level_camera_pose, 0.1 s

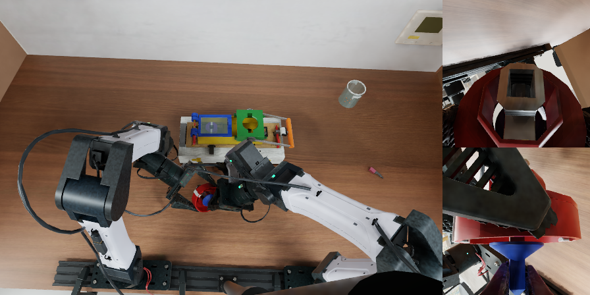R -2 715 198, -64 77 -8, 77 64 2, 10. L -27 735 226, 81 41 -43, 59 -46 67, 79. Camera 836, 2 89 45, 100 -2 0
R500679299436577492577564502010 L493684307581541457559454567079

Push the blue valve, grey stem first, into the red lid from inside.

R500679299433574492574567500007 L494684306581539456558455567038
